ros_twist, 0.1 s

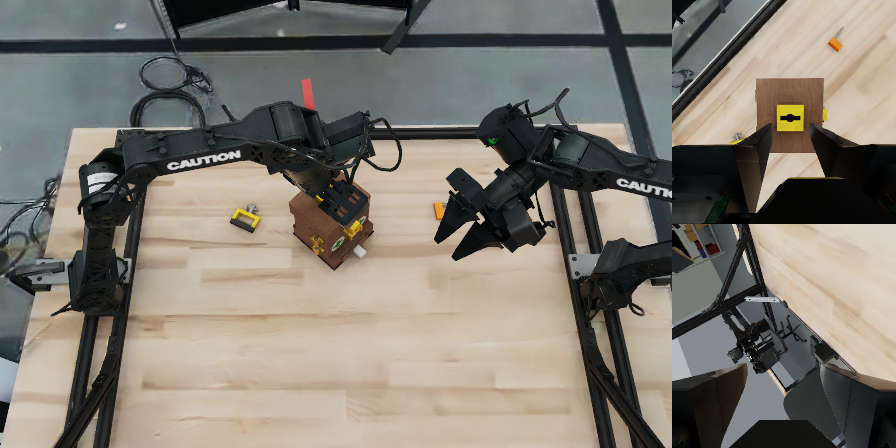R 21 -151 226, -57 72 -40, -13 -56 -82, 58. L 138 46 182, 19 -17 -97, -69 -72 -1, 42. Camera -309 19 1022, 42 1 -91, -1 -100 -1

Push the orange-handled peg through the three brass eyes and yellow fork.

right_twist: {linear: {x: 0.000, y: -0.013, z: 0.005}, angular: {x: -0.11, y: 0.04, z: -0.09}}
right_gripper: {position: 0.058}
left_twist: {linear: {x: -0.001, y: 0.003, z: 0.022}, angular: {x: 0.00, y: 0.00, z: 0.00}}
left_gripper: {position: 0.042}
